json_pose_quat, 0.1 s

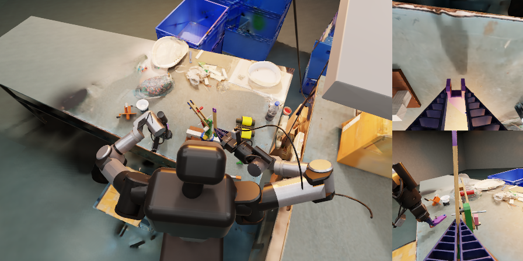R 379 -94 265, 67 74 -3, 73 -67 -13, 6. L 416 204 62, 20 -4 -98, 22 98 0, 28. Camera -172 -22 1221, 49 3 -87, 8 -100 1
{"right": {"position": [0.379, -0.094, 0.265], "rotation": [0.321, -0.674, -0.247, -0.618], "gripper": 0.006}, "left": {"position": [0.416, 0.204, 0.062], "rotation": [0.101, 0.110, 0.989, -0.010], "gripper": 0.028}}

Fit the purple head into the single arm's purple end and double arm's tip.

{"right": {"position": [0.384, -0.078, 0.271], "rotation": [0.331, -0.644, -0.248, -0.643], "gripper": 0.000}, "left": {"gripper": 0.000}}
